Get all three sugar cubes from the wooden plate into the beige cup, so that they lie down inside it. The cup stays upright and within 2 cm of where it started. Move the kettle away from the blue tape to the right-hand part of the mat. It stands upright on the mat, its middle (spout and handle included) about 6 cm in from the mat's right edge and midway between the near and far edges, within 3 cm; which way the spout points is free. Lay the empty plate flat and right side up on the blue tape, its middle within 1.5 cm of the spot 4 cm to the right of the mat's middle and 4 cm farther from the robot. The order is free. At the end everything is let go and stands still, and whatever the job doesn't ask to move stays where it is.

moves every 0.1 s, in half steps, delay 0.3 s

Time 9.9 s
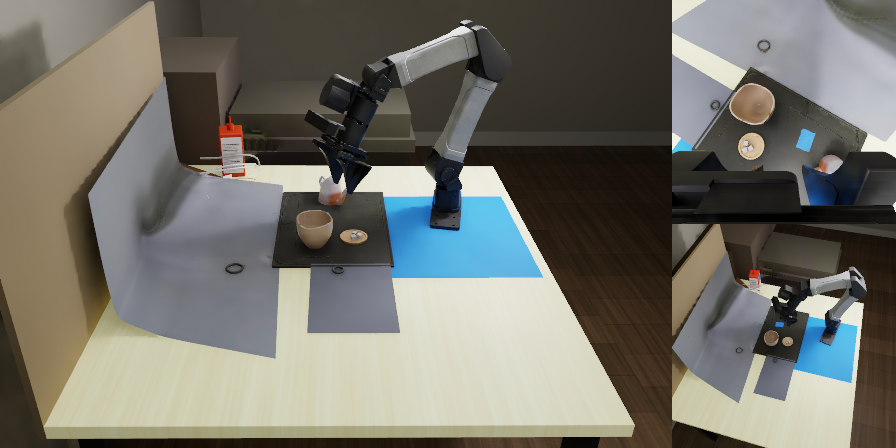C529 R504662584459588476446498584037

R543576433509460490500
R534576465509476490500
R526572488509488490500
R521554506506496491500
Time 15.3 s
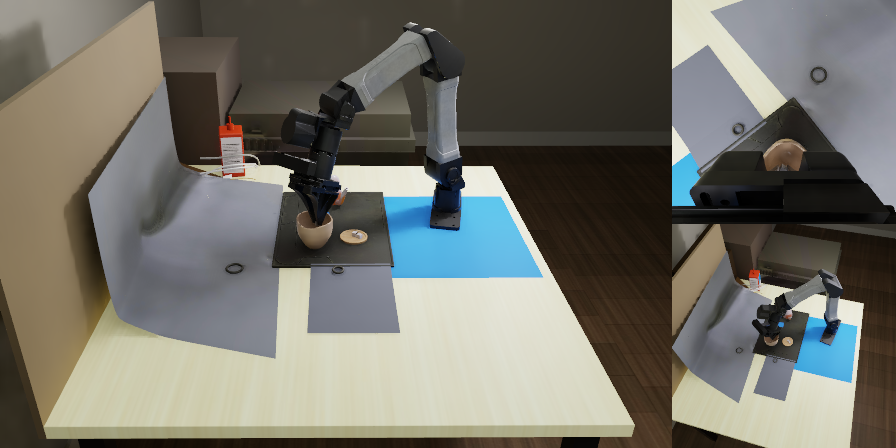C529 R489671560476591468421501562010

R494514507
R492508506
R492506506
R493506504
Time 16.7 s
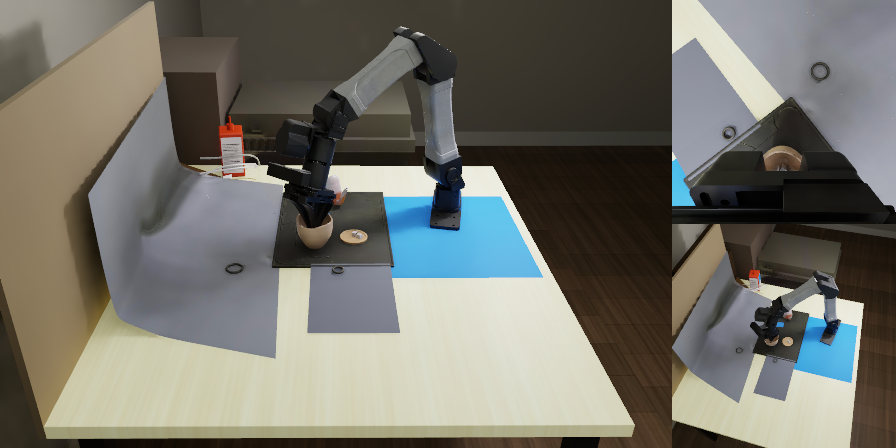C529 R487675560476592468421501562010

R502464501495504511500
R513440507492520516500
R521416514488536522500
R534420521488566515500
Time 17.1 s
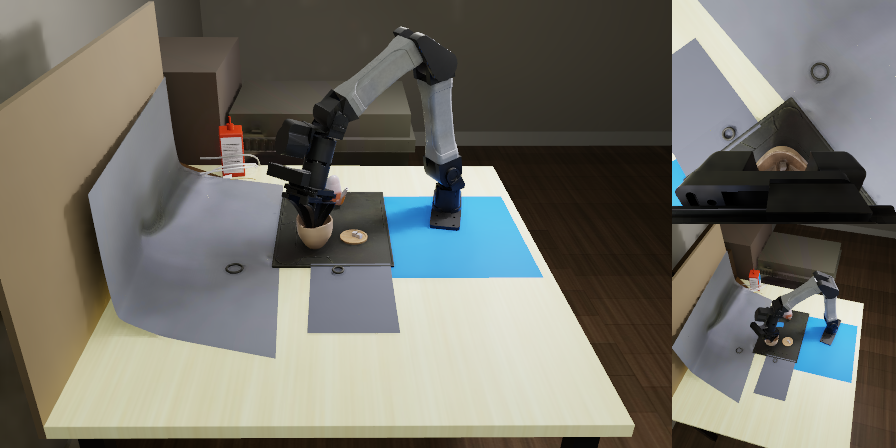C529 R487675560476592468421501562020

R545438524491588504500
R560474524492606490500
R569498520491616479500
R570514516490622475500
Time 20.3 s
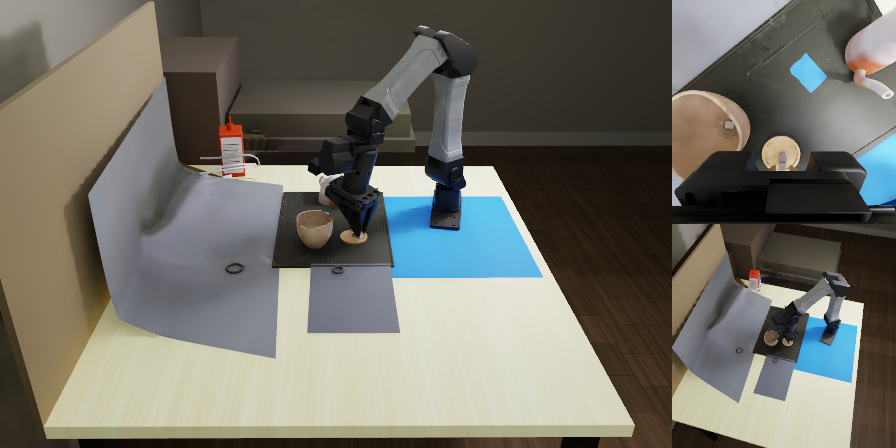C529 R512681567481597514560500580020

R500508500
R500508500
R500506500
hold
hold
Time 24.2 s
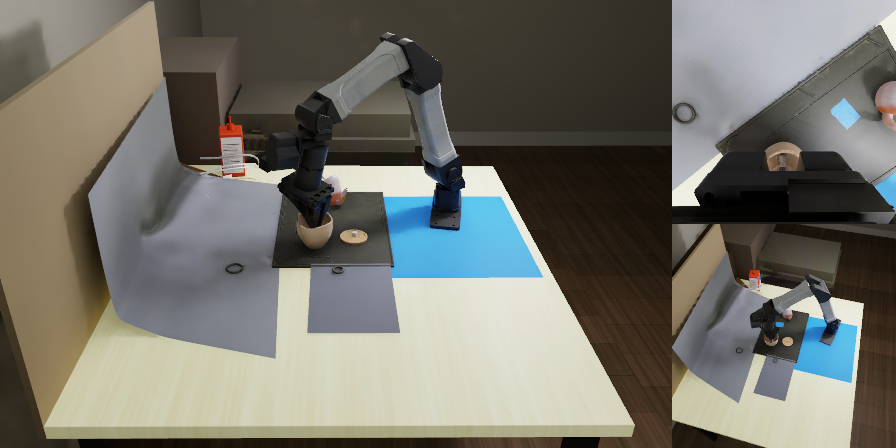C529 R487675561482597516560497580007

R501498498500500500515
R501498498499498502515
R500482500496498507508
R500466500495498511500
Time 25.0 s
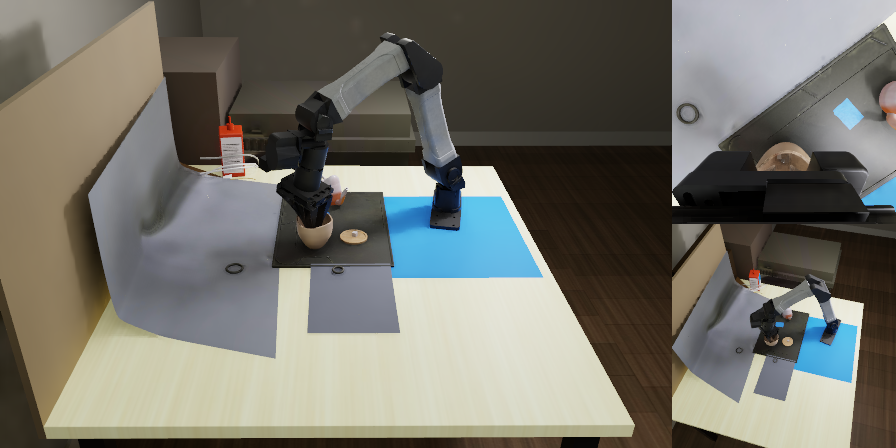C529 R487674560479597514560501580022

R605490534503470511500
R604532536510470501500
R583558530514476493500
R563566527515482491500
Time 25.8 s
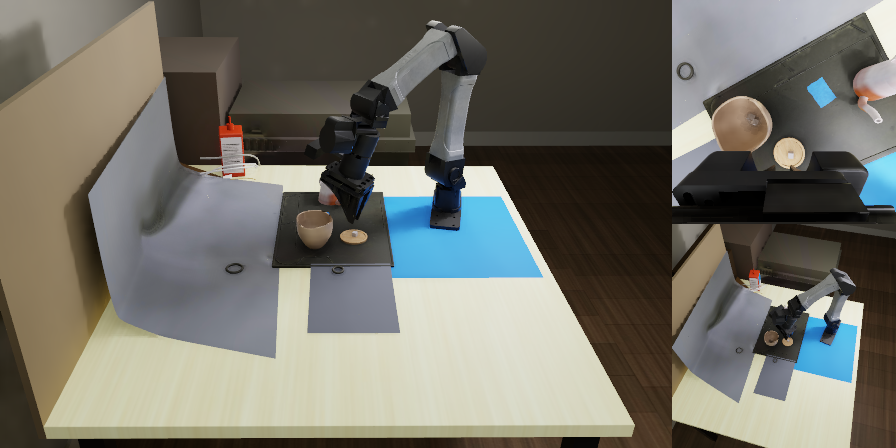C529 R509673567470595507545508589022

R508506510506496500500
R506504510506496500500
R506504510506496500500
R506504510506496500500
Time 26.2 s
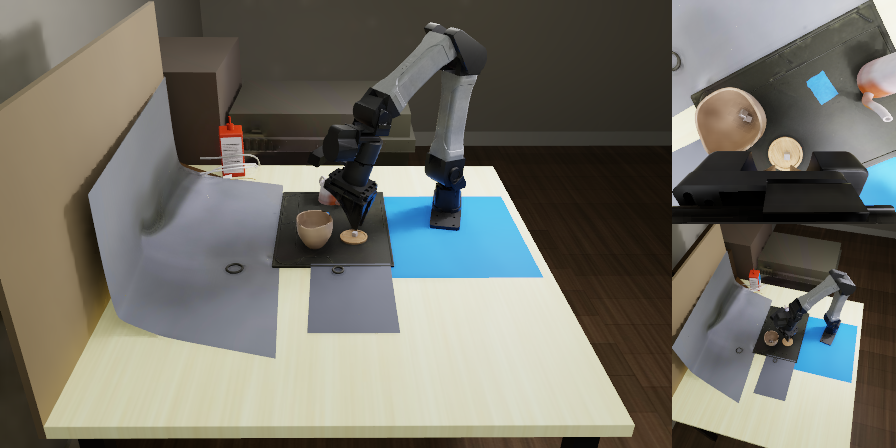C529 R510676567470595507544507590022

R506504510506496500500
R506504508
R505502505
R503500503
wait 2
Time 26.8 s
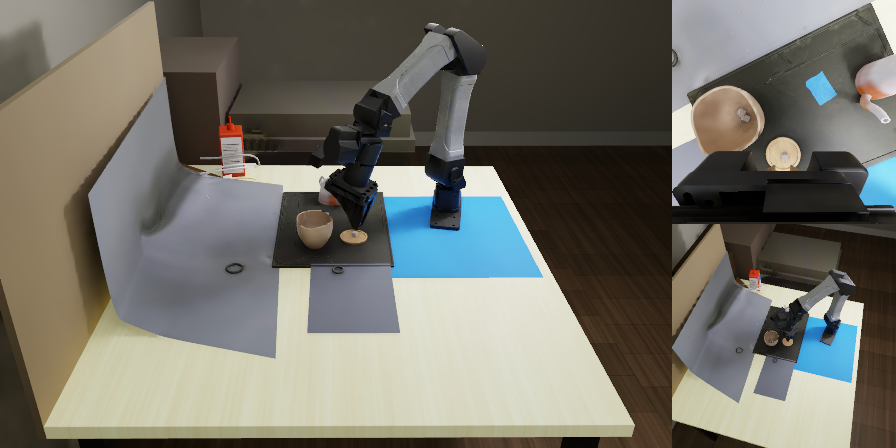C529 R511677568470595509542505591022

hold
hold
R493508502504500501500
R486516507508500502500
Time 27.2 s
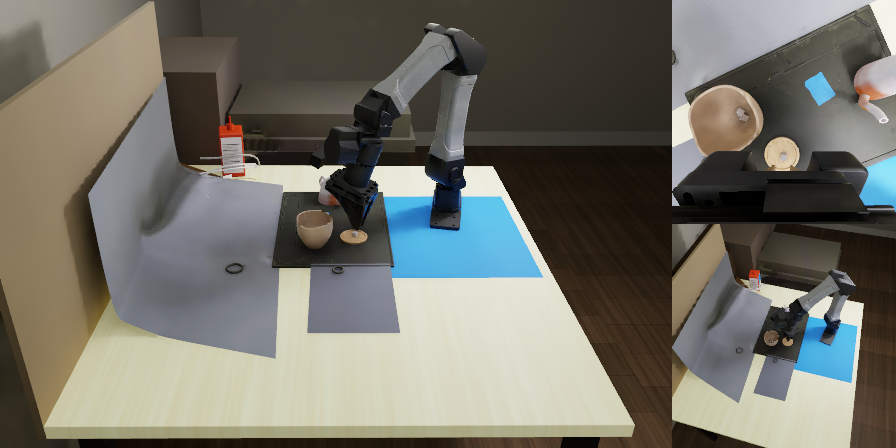C529 R511677568470595510542504591022

R486524507508500500500
R488526505508500500500
R493524502505500497500
R494520500
R492514498
R494508498
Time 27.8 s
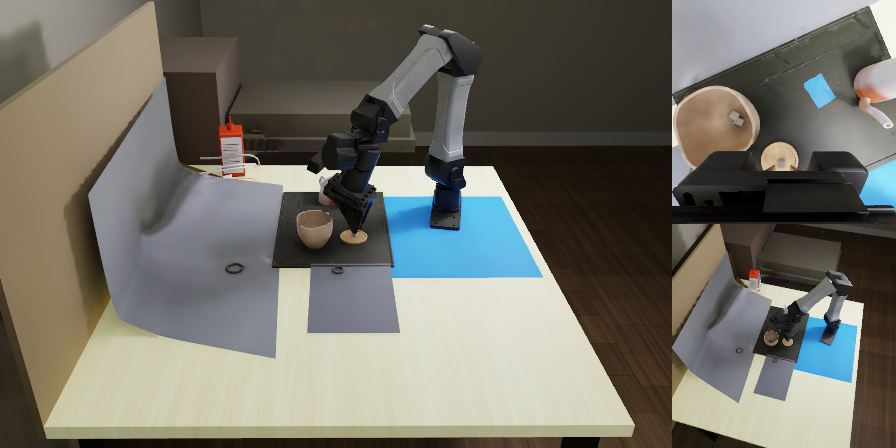C529 R510680569471595514541500591022

R494504498
R494504498
R494504498
R492504498
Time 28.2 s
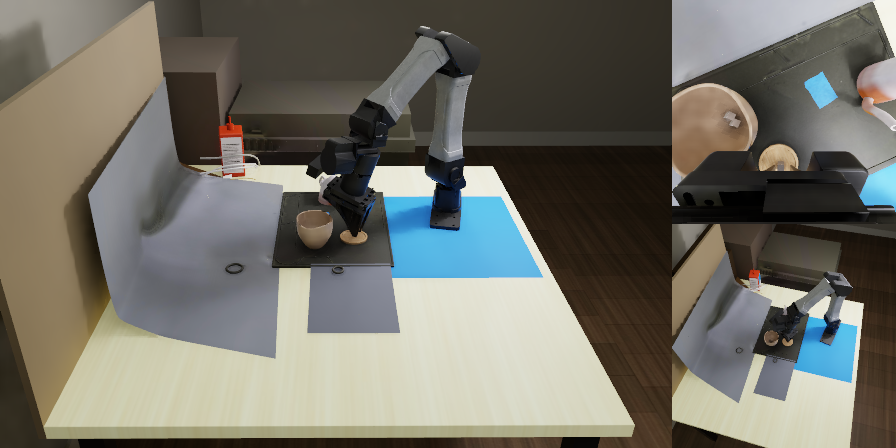C529 R510682570472595514541498591022

R496502499
hold
hold
hold
R498500499500500500495
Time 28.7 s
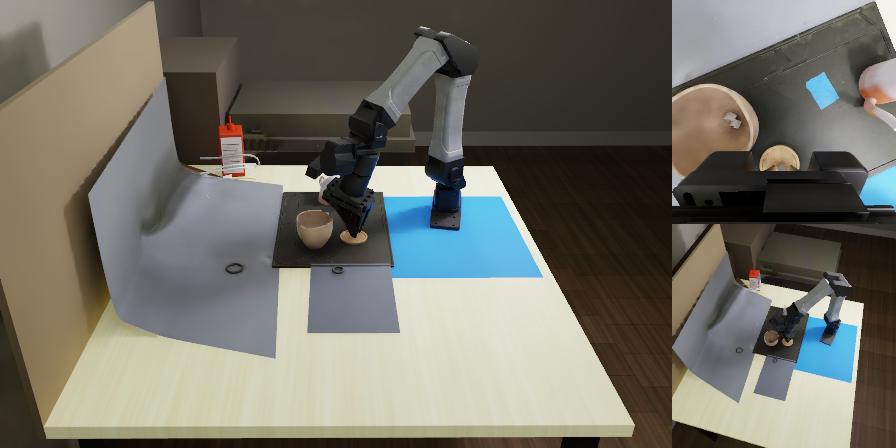C529 R510682569472595514541499591022

R498500499500500500495
R498500499500500500495
R499498498500500500495
R499498498500500500495
R499498498500500500495
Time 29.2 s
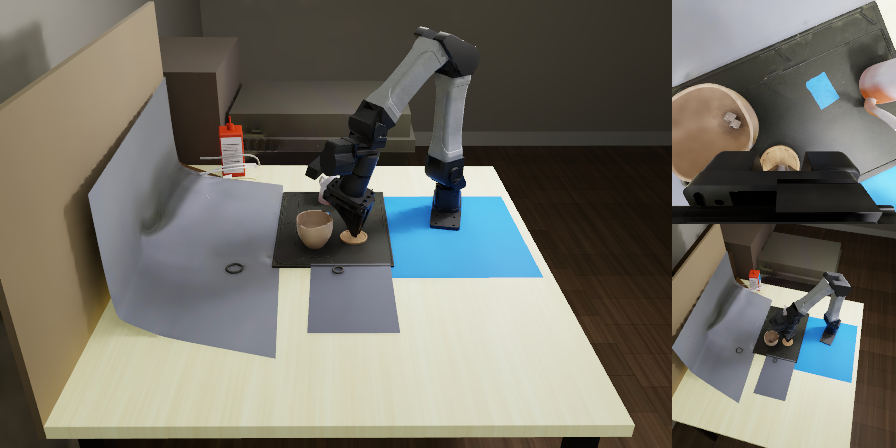C529 R510682569472595514541498591016

R497476497496500507495
R495456497493500513495
R482416489488500522495
R470384482485500527495
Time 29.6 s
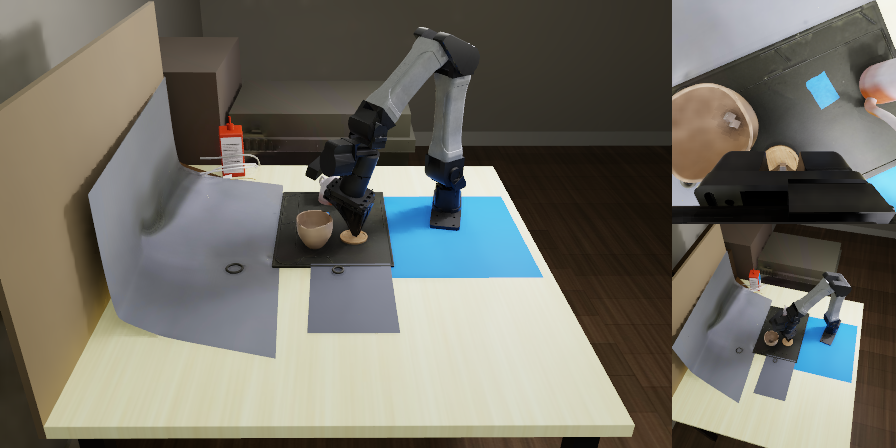C529 R510683569472595514541498591007

R431380470485502525508
R401386461488500524500
R391430465497500510500
R395474476505500495500
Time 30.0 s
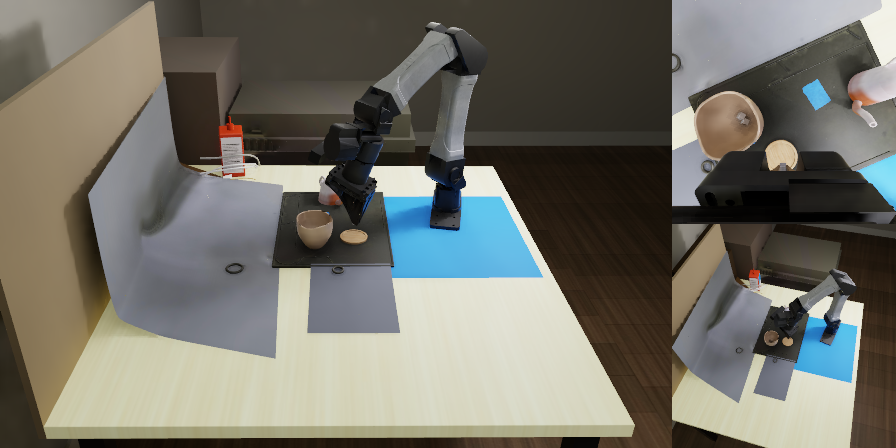C529 R508673568466593511541505591007

R425522485510500484500
R452546487511500482500
R477550492508500486500
R485546494504500491500
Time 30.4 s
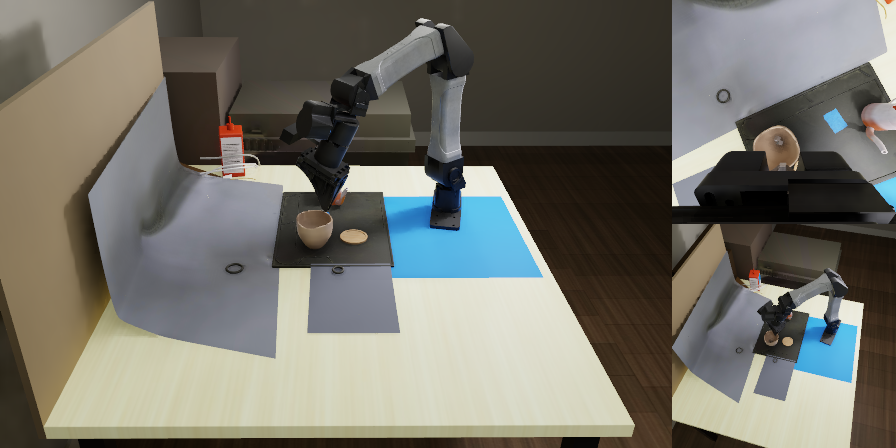C529 R490665561463592511541506591007

R486528496
R488522497498500499500
R496514501
R501512504
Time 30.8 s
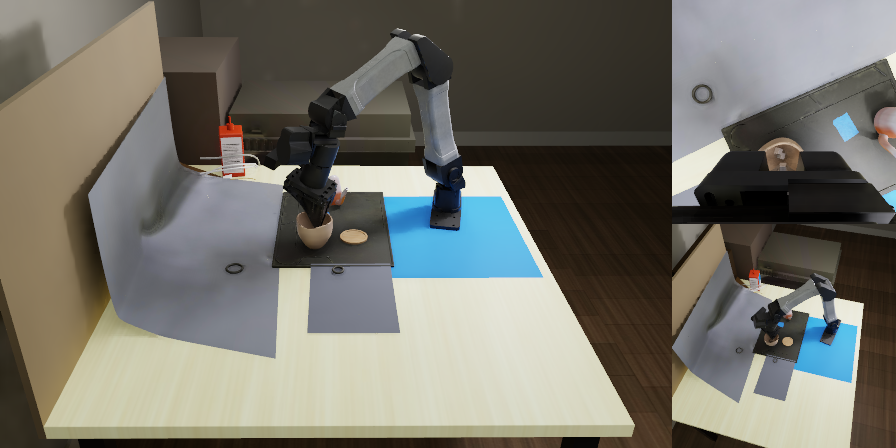C529 R488674560470594515540498591007

R503508505
R503506505
R503506505
R503506503
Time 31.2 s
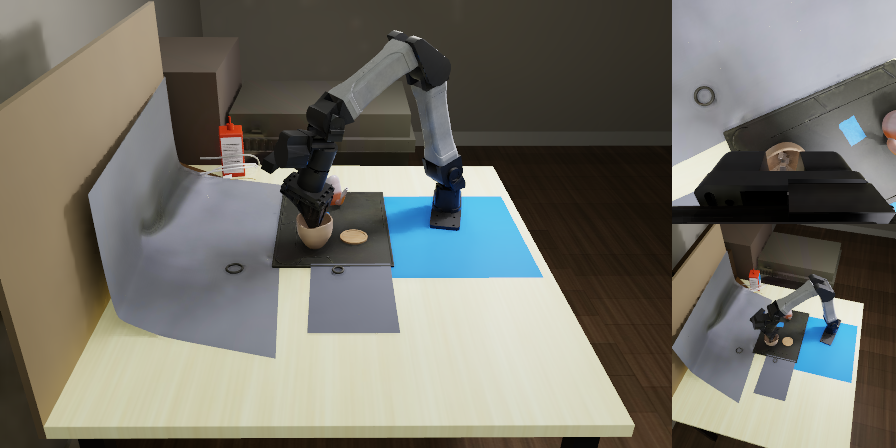C529 R487675560470594515540499592007

R504504501
hold
hold
hold
hold
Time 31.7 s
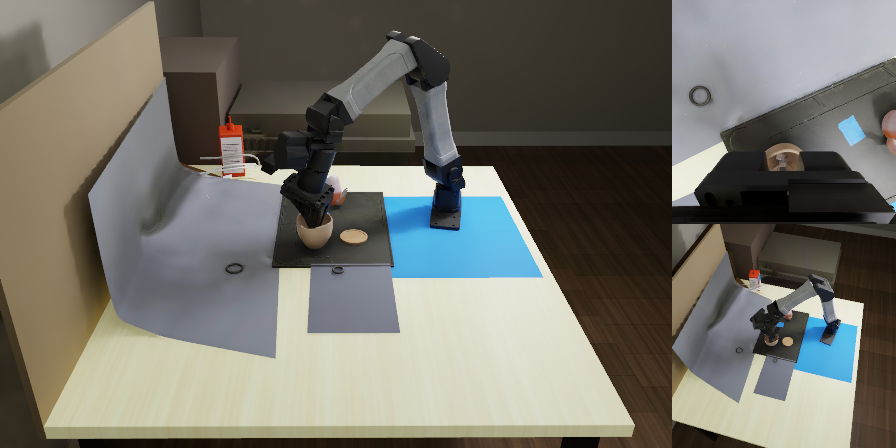C529 R487676561471595514541498591007

R500500500500500500515
R500500500500500500515
R500484500497500505508
R500468500496500509500
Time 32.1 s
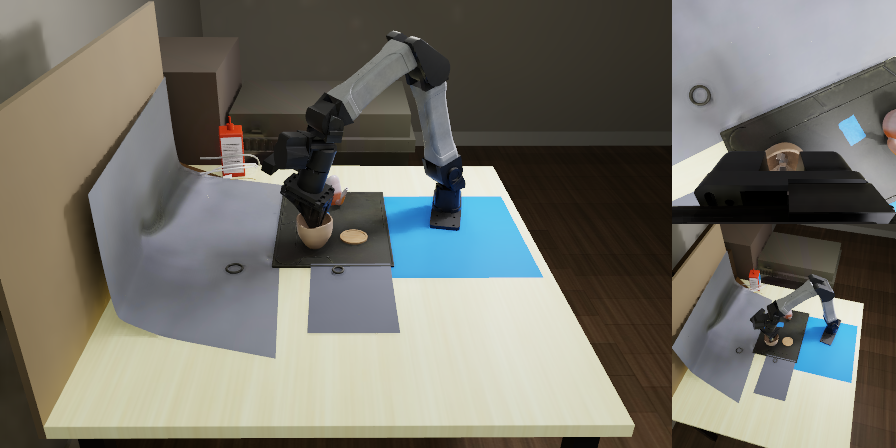C529 R487676560471595514540499591014

R505438503489492518500
R507406506485484527500
R524400510483466525500
R540414515489450520500
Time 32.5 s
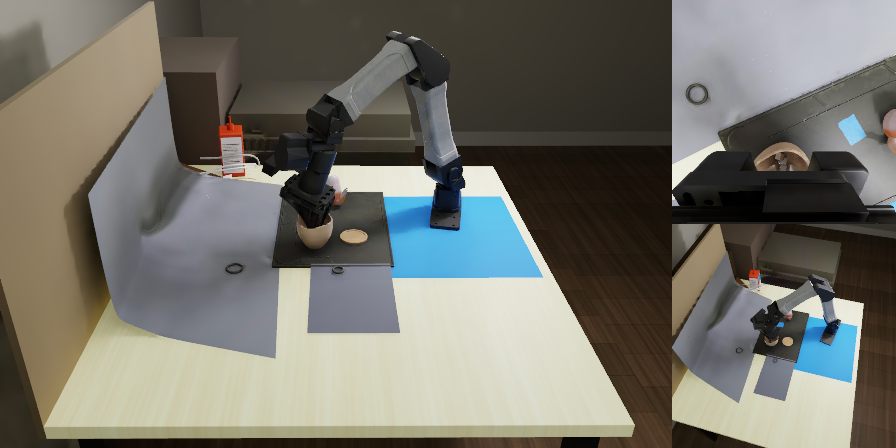C529 R488676561471595514540499592022

R566460515498430506500
R581492515505418495500
R589520517509416488500
R590534518512418485500
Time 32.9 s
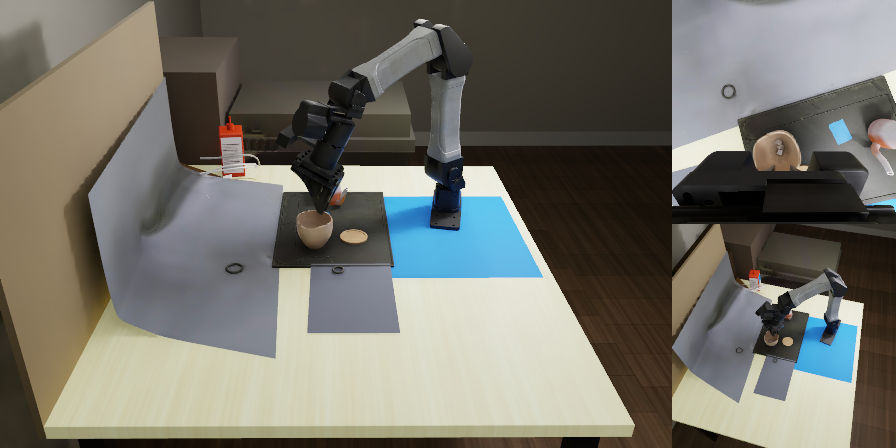C529 R492664563460591502525509596022

R575538514509432488500
R555536510506444491500
R535528501503462497500
R521522497501474498500
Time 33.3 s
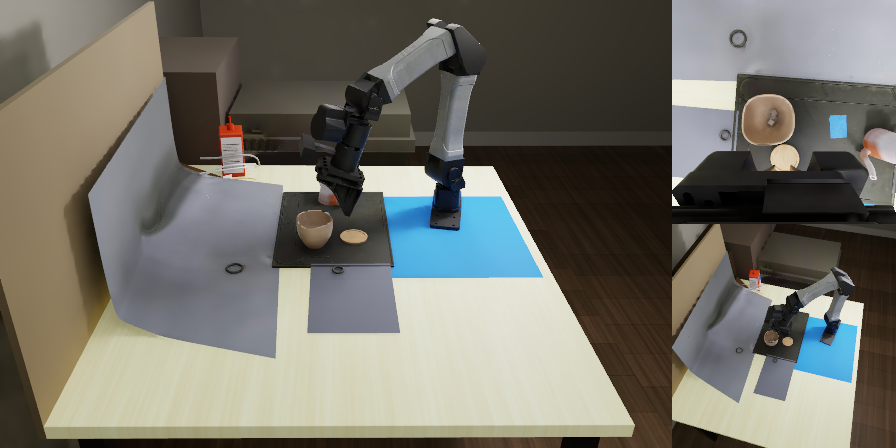C529 R508671569472596493484503599022

R510506492499484502500
R504498491499488504500
R503494490499492504500
R503492490497494503500
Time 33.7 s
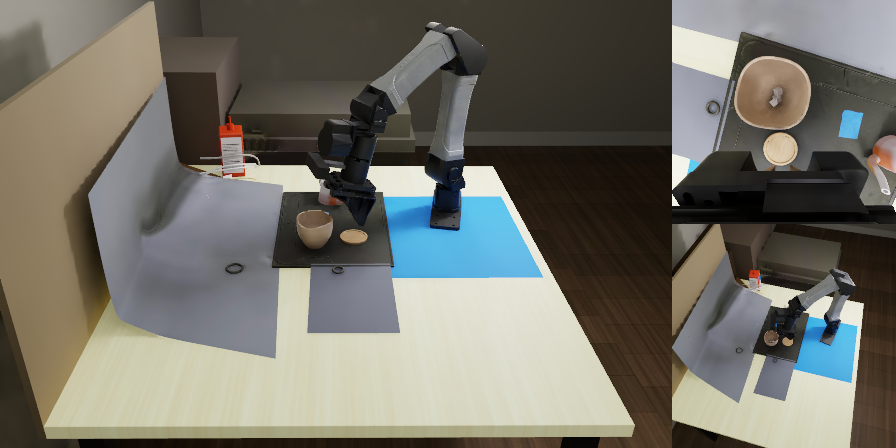C529 R513676571477597491471502596022

R503492490498494501500
R504492491
R502492492
R501492496
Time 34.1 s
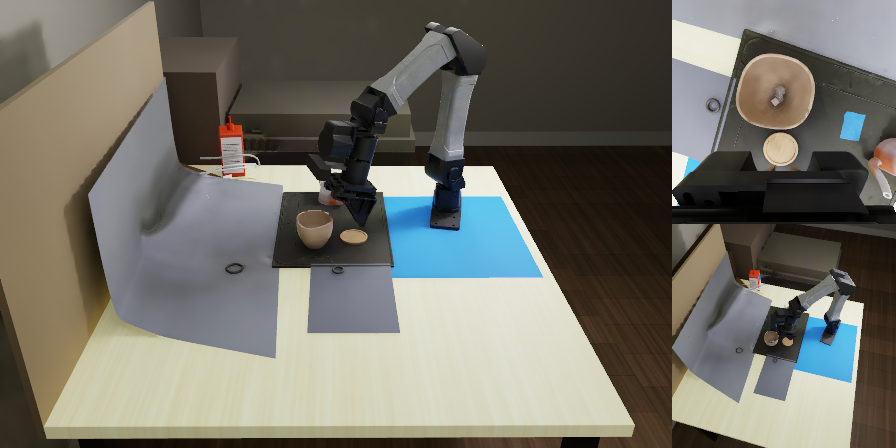C529 R513676571477597491469502595022

R499492498
R498494499
R498496499
hold
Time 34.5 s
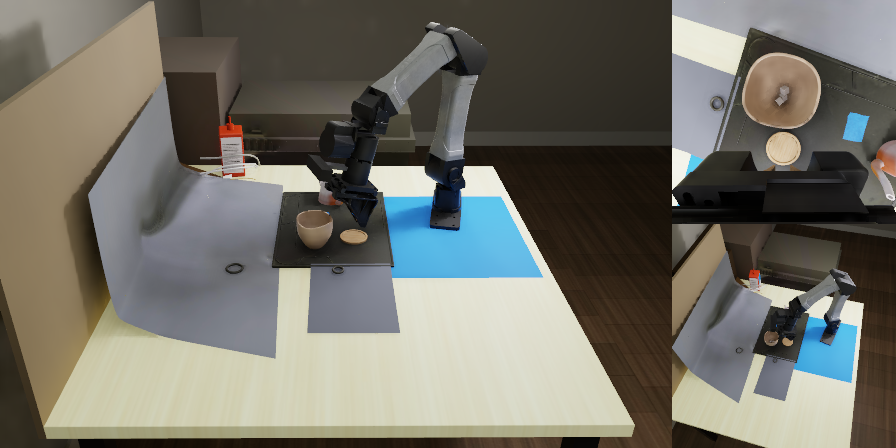C529 R513676570477597490467502594022

hold
R496502499499500502540
R492504498501500502540
R488510497501502502538
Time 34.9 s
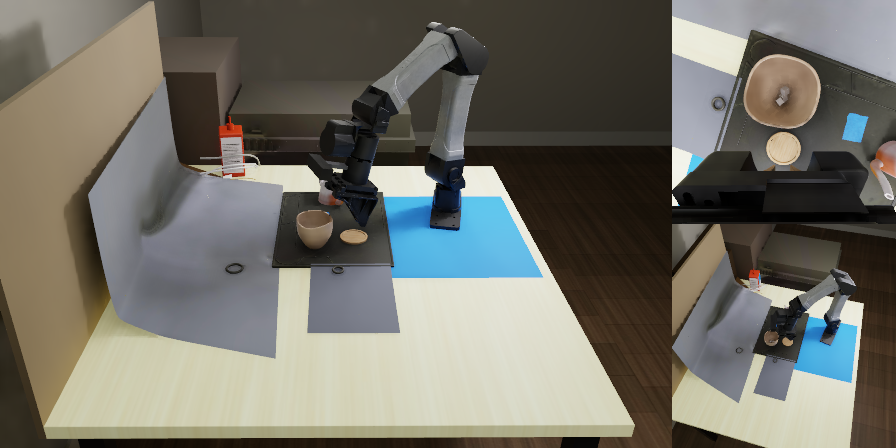C529 R513676570477597489467502594022

R485516496501502502516
R483522495
R484530498507502498500
R489536501507502496500
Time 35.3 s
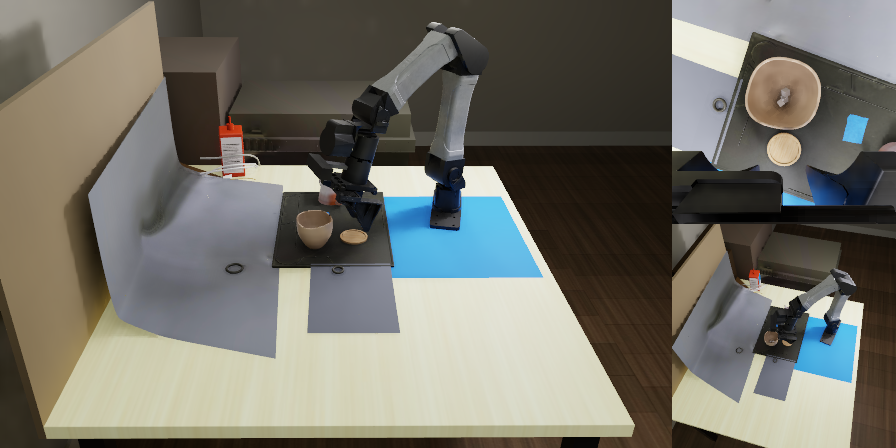C529 R512676569475596488467503594075

R489538501508502494500
R493536502508502494500
R495536505508502494500
R495524505507502498500
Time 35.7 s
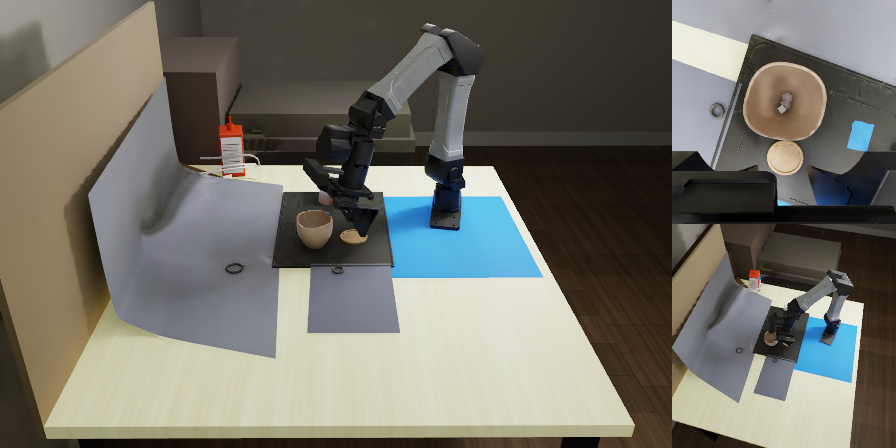C529 R510679568476596489467502594074

R497518505507500498500
R497516505507500498500
R497516505507502498500
R497514505
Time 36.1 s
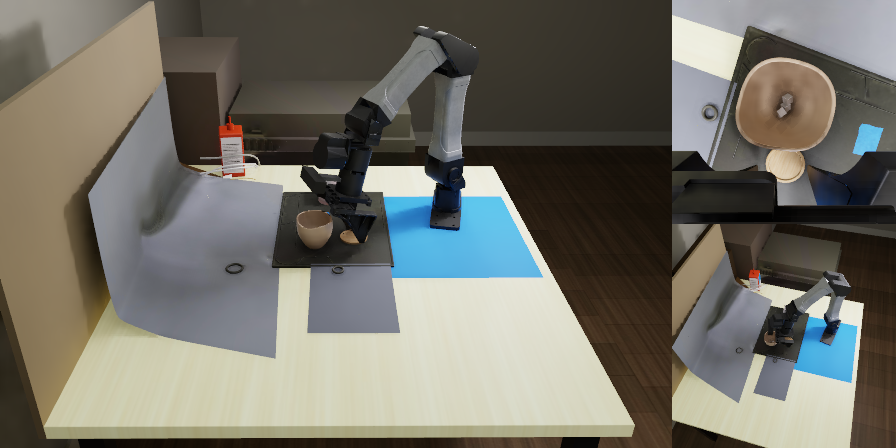C529 R510682568478597490467502594074

R495512505
R495508505
R493504502
R494500500
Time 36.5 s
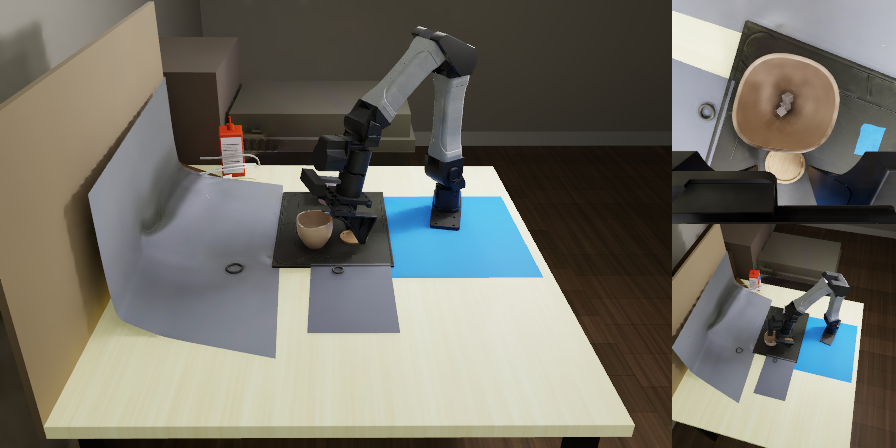C529 R510683568479597491466501594074

R496500499
R497498497
R499498498
R499498498
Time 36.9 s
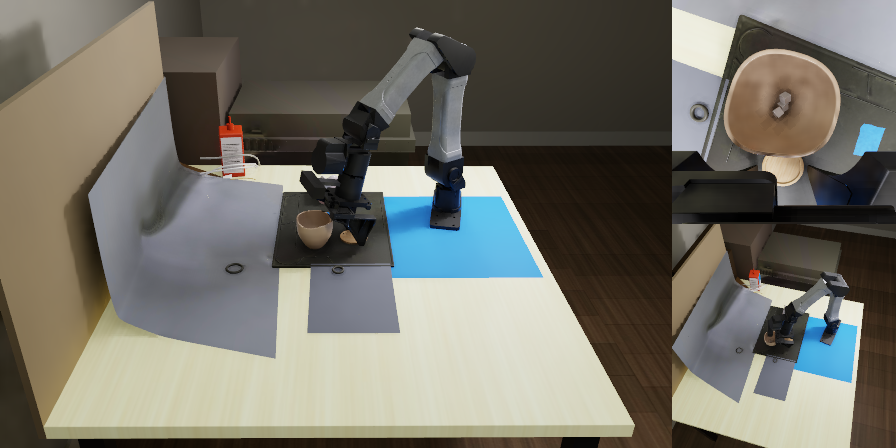C529 R510684569479598493467499594074

hold
hold
hold
hold
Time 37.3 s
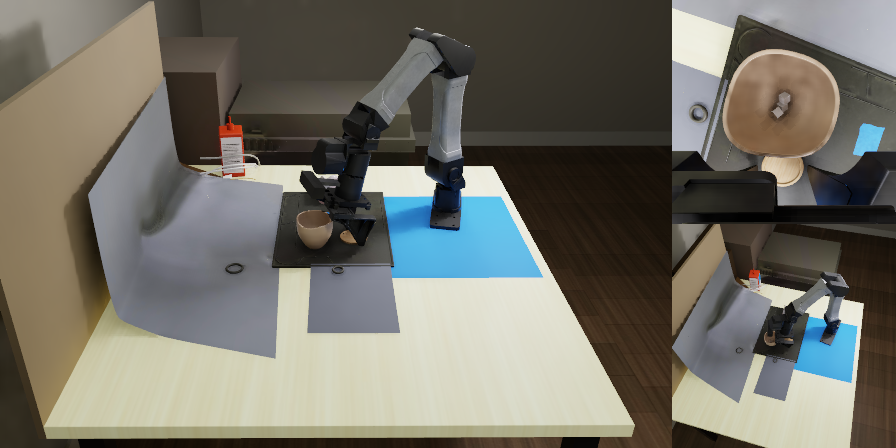C529 R510684569479598494467499595074

hold
R499498498498498501495
R499498498498498501495
R501498498498498499490
R502498501500498500490
R497480503497498505490
R496464507493498511490
R475450533493498511495
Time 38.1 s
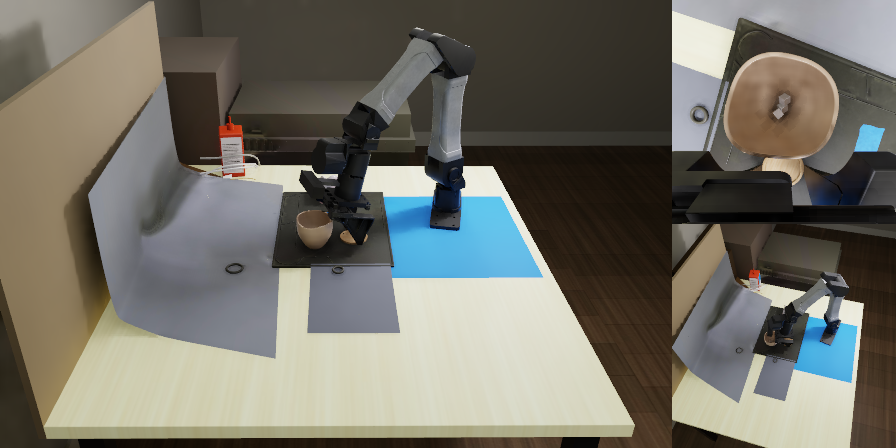C529 R510684569478597493467499595060

R459448560496496507490
R435460588502494499495
R422466599503490495495
R421480597502486492495
